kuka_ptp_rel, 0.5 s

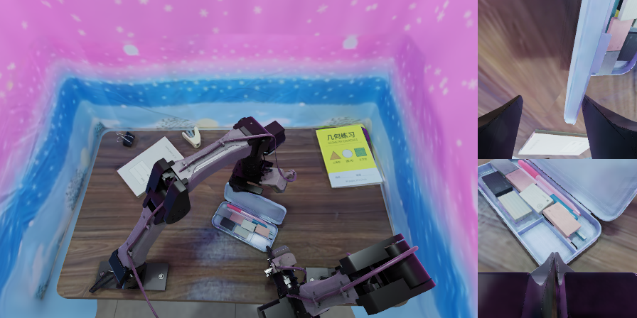R joints 112 90 19 -13 79 81, 84 -94 29, 90 40 -18, 41 -91 5, 0. L joints -50 134 128 -88 8 61, 275 -7 95, -15 -4 -99, -93 36 13, 62. Camera -90 -18 891, 49 2 -87, 3 -100 -1

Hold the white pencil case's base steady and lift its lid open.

R: PTP_REL {A1 -0.07, A2 0.17, A3 0.23, A4 -0.23, A5 0.03, A6 0.34}
L: PTP_REL {A1 1.49, A2 0.83, A3 -3.66, A4 -4.29, A5 9.18, A6 5.56}
L: GRIP(61.4)
